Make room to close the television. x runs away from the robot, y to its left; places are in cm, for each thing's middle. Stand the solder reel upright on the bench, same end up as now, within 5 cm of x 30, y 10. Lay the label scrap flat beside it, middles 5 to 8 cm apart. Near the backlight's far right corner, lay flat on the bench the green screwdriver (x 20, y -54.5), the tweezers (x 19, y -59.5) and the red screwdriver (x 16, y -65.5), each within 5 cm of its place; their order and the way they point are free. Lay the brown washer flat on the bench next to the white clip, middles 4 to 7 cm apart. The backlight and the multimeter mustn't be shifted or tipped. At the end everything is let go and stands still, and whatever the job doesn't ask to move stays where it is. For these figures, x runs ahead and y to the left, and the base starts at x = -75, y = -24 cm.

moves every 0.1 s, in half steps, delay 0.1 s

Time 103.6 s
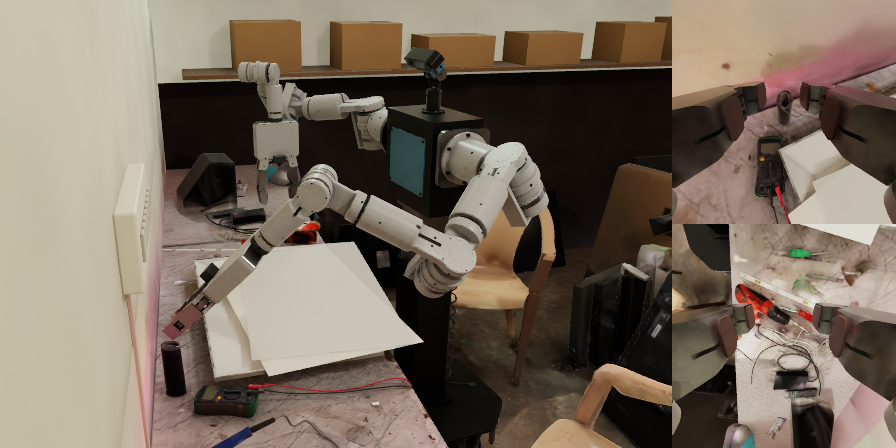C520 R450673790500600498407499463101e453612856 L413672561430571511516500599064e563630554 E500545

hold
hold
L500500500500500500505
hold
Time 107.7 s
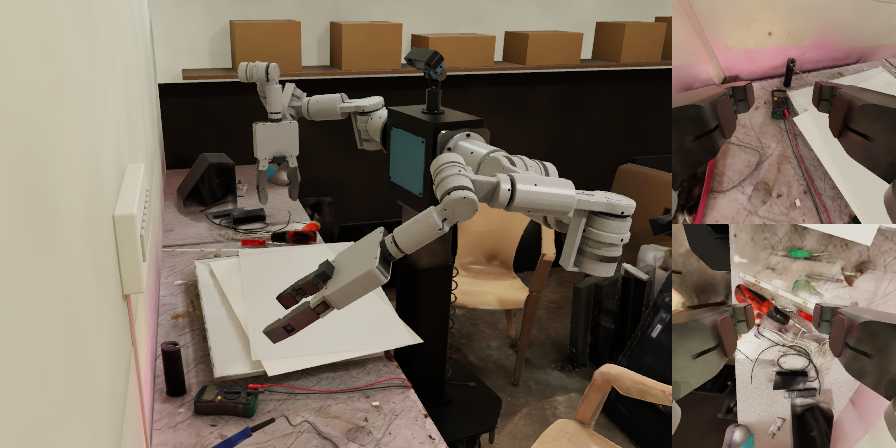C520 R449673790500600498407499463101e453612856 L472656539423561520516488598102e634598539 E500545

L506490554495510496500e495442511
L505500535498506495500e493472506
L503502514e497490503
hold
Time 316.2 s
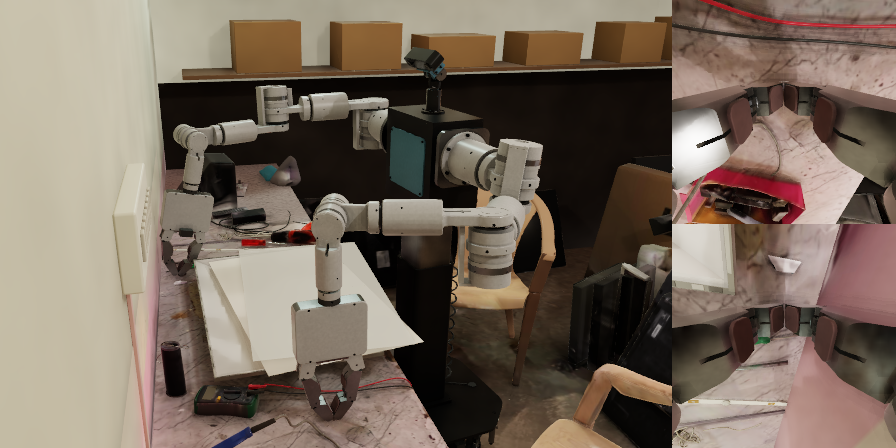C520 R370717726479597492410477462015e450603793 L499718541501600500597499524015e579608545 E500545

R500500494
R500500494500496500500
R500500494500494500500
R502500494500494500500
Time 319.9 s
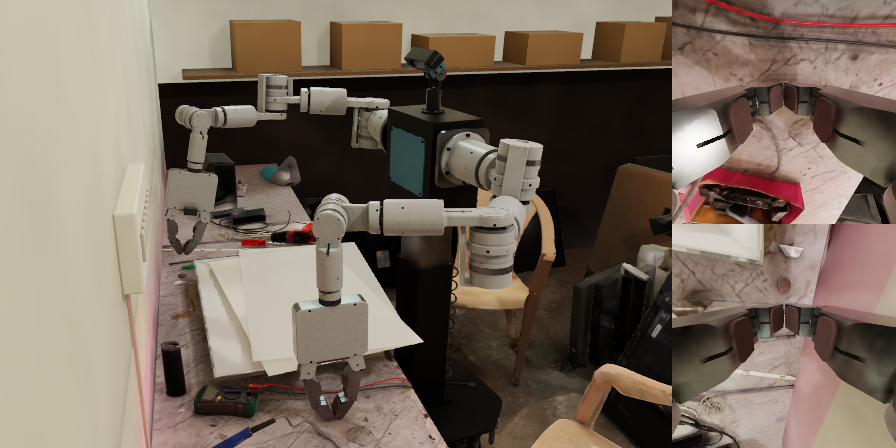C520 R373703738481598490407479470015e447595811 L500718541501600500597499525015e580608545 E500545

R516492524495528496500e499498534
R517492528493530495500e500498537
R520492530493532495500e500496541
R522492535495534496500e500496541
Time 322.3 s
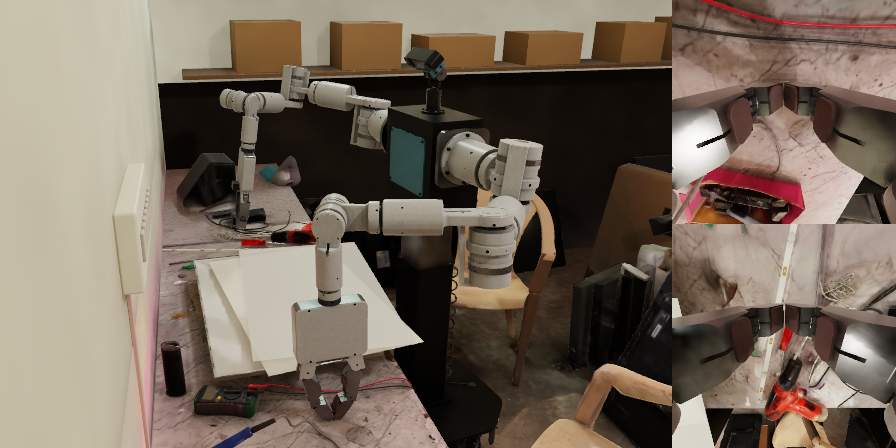C520 R415697787486599499481499598015e460594864 L500718541501600500597499524015e579608545 E500545

R522498524500518500500e513500521
R520498521498516499500e513502521
R515500517498514499500e510502517
R510500513499510502500e507500509
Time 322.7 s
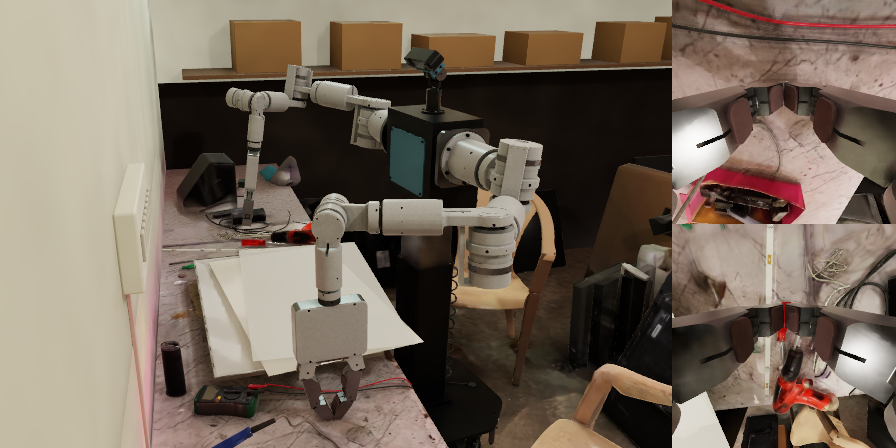C520 R420697791486599500495500600015e462594868 L499718541501600500597499524015e579608545 E500545

R506500507e504500506
Re500500500
hold
hold
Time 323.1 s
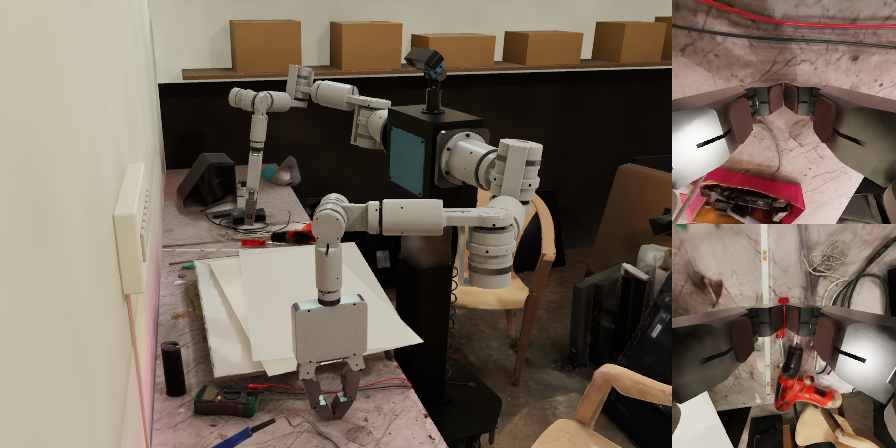C520 R422697792486599500498500600015e464594870 L499718541501600500597499524015e579608545 E500545

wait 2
R498500499500500500540
R500500500500500500540
R500500500500500500540
R500500500500500500540
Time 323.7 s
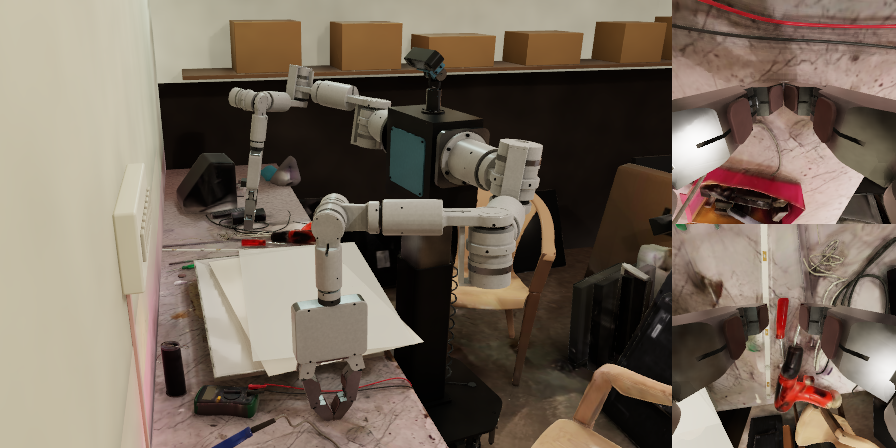C520 R422697792486599500498500600063e464594870 L499718541501600500597499524015e579608545 E500545

R500500500500500500530
R500500500500500500512
hold
hold
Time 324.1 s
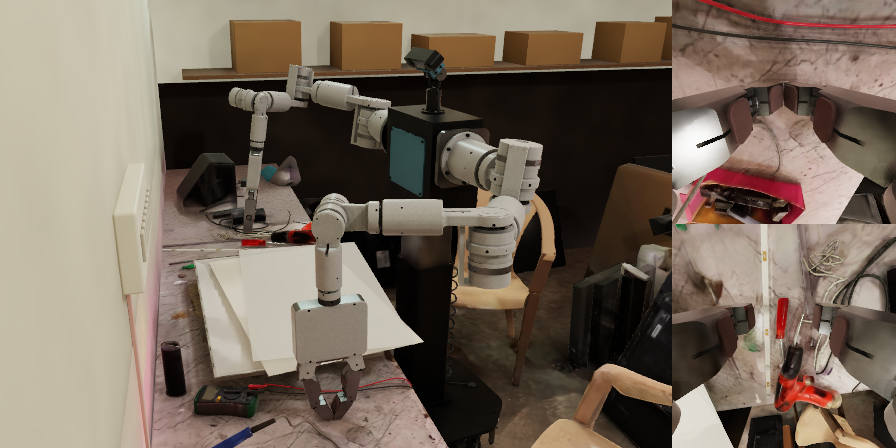C520 R422697792486599500498500600100e464594870 L499718541501600500597499524015e579608545 E500545

hold
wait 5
R500500500500500500460
R500500500500500500460
hold
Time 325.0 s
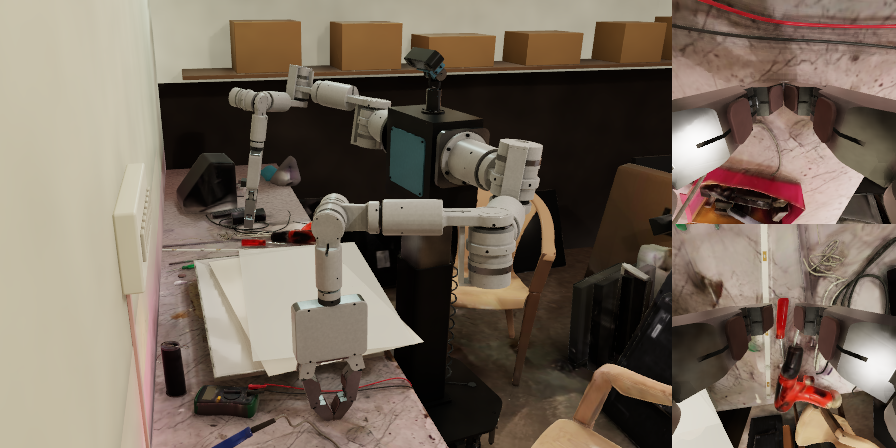C520 R421697792486599500498500600052e464594870 L499718541501600500597499524015e579608545 E500545

R500500500500500500481
R500500500500500500487
R500500500501500498508
hold
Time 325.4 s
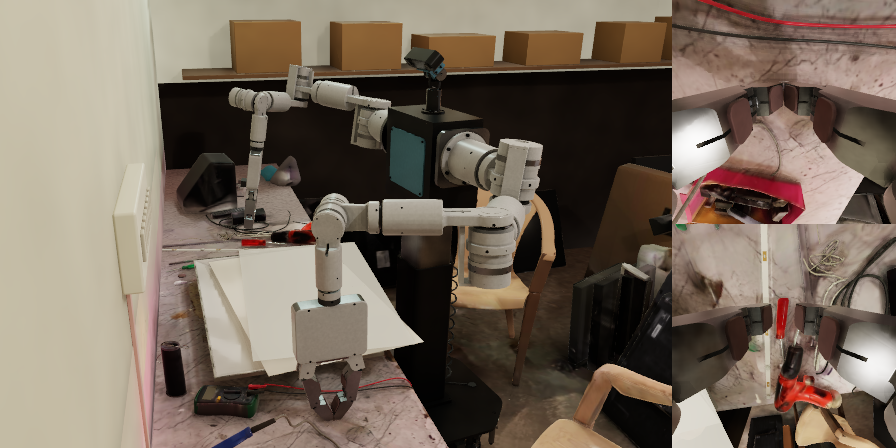C520 R422697793486599500498500600042e464594870 L499718541501600500597499524015e579608545 E500545

hold
R501500498500500500505
hold
hold
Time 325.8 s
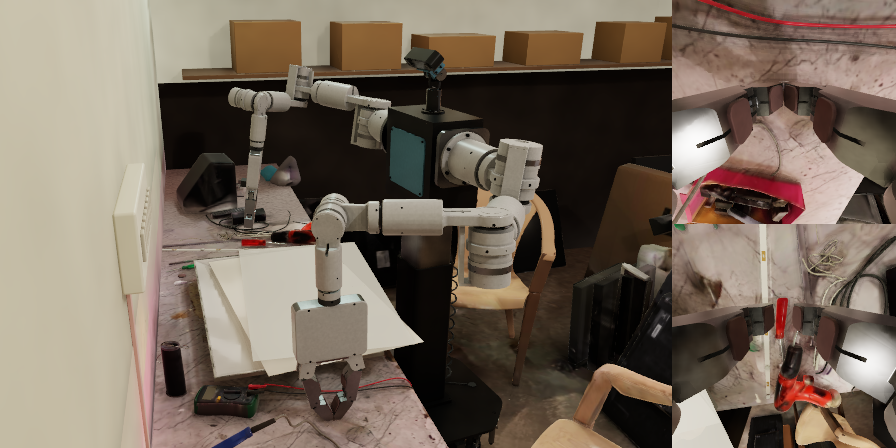C520 R421697793486599500499500600041e463594870 L499718541501600500597499524015e579608545 E500545

hold
hold
R500500500500500500506
hold
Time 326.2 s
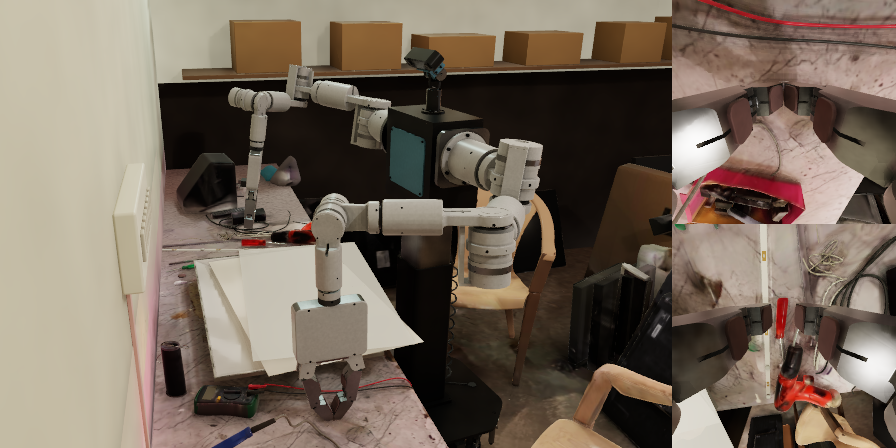C520 R422697793486599500498500600044e463594870 L499718541501600500597499524015e579608545 E500545

hold
R500500500500500500506
hold
hold
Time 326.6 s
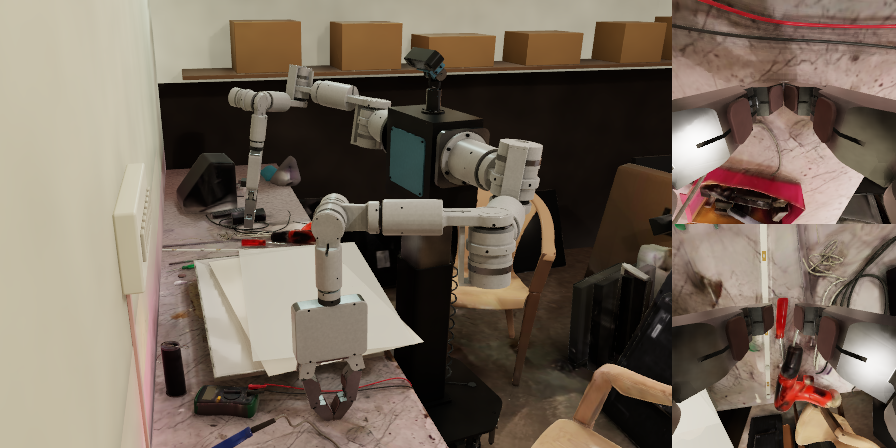C520 R422697793486599500498500600040e463594870 L499718541501600500597499524015e579608545 E500545

R500500500500500500506
hold
hold
R500500500500500500507
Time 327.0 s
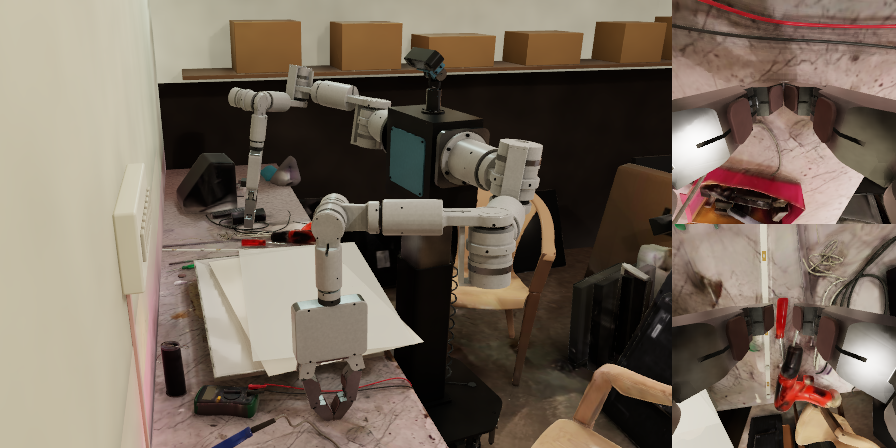C520 R422697793486599500498500600042e463594870 L499718541501600500597499524015e579608545 E500545

hold
hold
R500498500500500500506
hold
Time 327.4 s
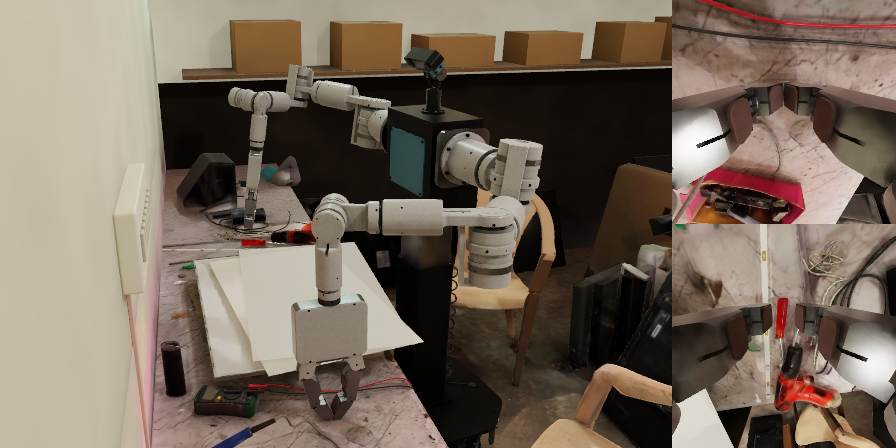C520 R422697793486599500498500600045e463594870 L499718541501600500597499524015e579608545 E500545

hold
R500500500500500500507
hold
hold
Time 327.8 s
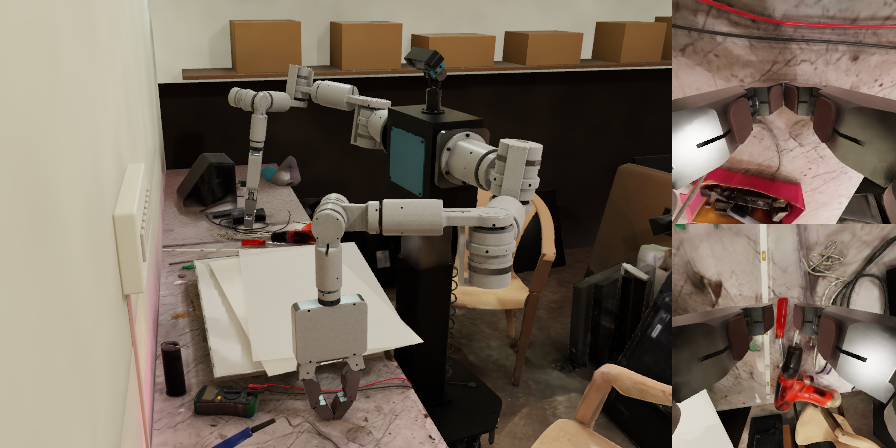C520 R422697793486599500498500600041e463594870 L499718541501600500597499524015e579608545 E500545

R500500500500500500505
hold
hold
hold
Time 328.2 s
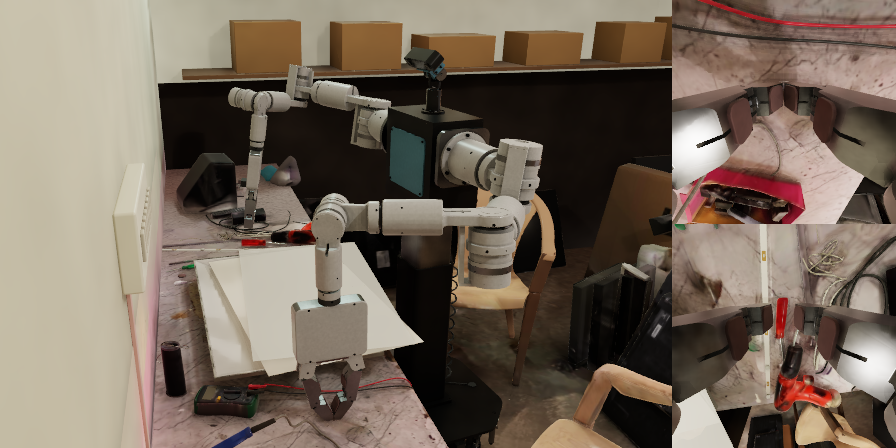C520 R422697793486599500498500600044e463594870 L499718541501600500597499524015e579608545 E500545

hold
R500500500500500500505
hold
hold
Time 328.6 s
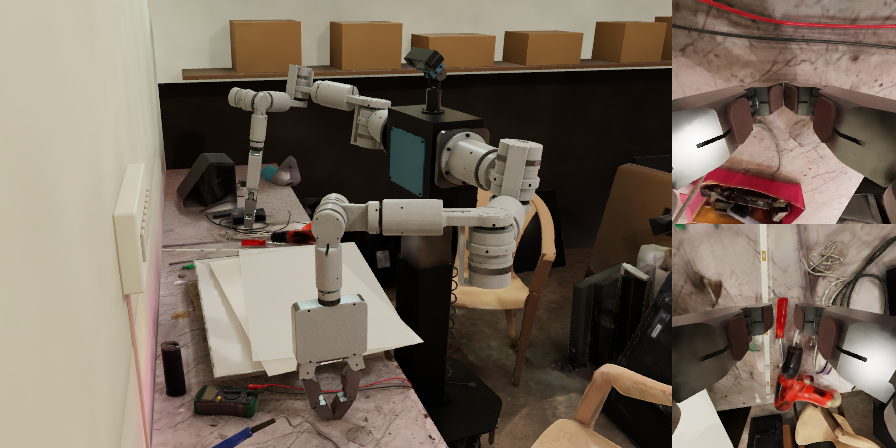C520 R422697793486599500498500600040e463594870 L499718541501600500597499524015e579608545 E500545

R500500500500500500506
hold
hold
R500500500500500500506
